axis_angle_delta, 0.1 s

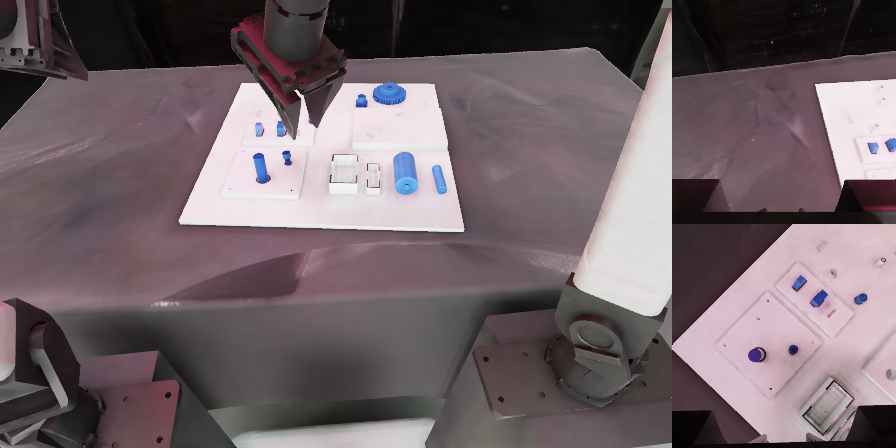R 277 3 127, 36 21 -91, 57 -82 3, 32. L 356 283 175, 78 -21 -59, -25 -97 1, 26. Camera -137 -2 393, 68 -5 -73, -10 -99 -3

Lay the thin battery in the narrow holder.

right position: 1.0 -4.3 1.5; rotation: 0.20 -0.48 -0.86 12.5; gripper: 3.2
left position: 0.0 0.0 0.0; gripper: 2.6
